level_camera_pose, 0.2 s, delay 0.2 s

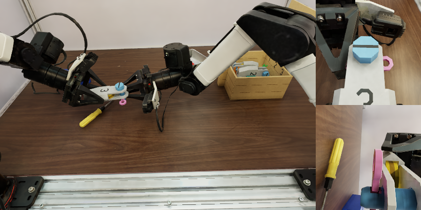R -115 364 485, -97 12 -22, -11 -99 -7, 24. L -175 349 452, 88 48 0, 1 -1 -100, 55. Camera 454, -2 66 75, 100 3 0
R471591371403512478489401493024 L456587363588548500501499400055

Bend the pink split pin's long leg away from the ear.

R471591371403512478489401493000 L456587363588548500501499400014
